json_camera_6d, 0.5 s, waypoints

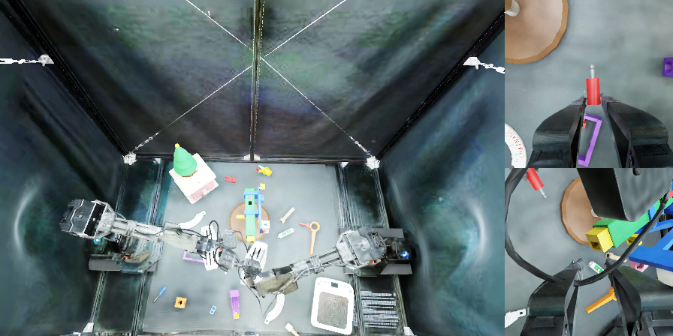R -5 287 1007, -14 -18 97, 34 -93 -12, 21. L -123 316 1095, 34 35 87, 19 88 -43, 13. Camera 1256, 2 -44 -90
{"right": {"position": [-0.005, 0.287, 1.007], "rotation": [-0.930, -0.314, -0.189, 0.339, -0.933, -0.122], "gripper": 0.021}, "left": {"position": [-0.123, 0.316, 1.095], "rotation": [0.922, -0.308, -0.236, 0.187, 0.885, -0.427], "gripper": 0.013}}

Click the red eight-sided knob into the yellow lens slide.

{"right": {"position": [-0.007, 0.301, 1.018], "rotation": [-0.986, 0.067, -0.154, 0.001, -0.915, -0.403], "gripper": 0.020}, "left": {"position": [-0.071, 0.238, 1.073], "rotation": [0.880, -0.248, -0.405, 0.023, 0.874, -0.485], "gripper": 0.000}}
